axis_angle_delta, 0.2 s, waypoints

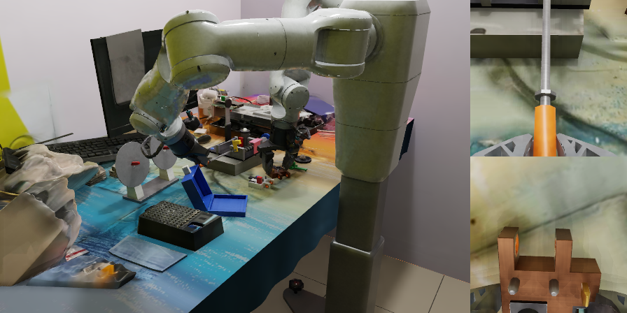R 262 -27 19, 16 -8 -98, 48 88 1, 52. L 394 168 68, -1 -66 -75, -100 2 0, 12. Camera -335 999 522, 55 -75 -36, -81 -59 -1

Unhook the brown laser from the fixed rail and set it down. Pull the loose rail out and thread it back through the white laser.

right position: 0.2 0.2 0.0; rotation: 0.63 -0.72 0.29 0.3; gripper: 1.1
left position: 0.0 0.0 0.0; rotation: 0.13 -0.45 -0.88 0.1; gripper: 0.0
